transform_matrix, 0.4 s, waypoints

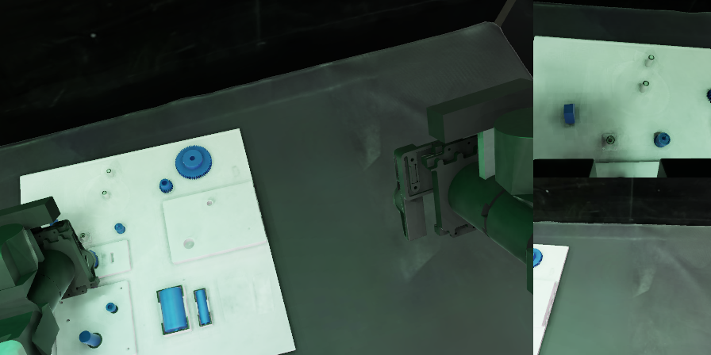R 340 -244 236, 76 1 -65, 2 -100 0, 73. L 460 202 40, 70 -18 -69, -10 -98 14, 9. Camera 182 -7 757, 41 -11 -91, -31 -95 -2
right matrix: 0.653 0.015 0.757 0.340 0.009 -1.000 0.012 -0.244 0.757 -0.001 -0.654 0.236; gripper: 0.073
left matrix: 0.706 -0.104 0.701 0.460 0.030 -0.984 -0.175 0.202 0.708 0.144 -0.691 0.040; gripper: 0.009

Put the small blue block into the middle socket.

right matrix: 0.655 0.016 0.756 0.340 0.010 -1.000 0.013 -0.244 0.756 -0.001 -0.655 0.236
left matrix: 0.636 -0.080 0.768 0.455 -0.066 -0.997 -0.049 0.202 0.769 -0.019 -0.639 0.029; gripper: 0.000
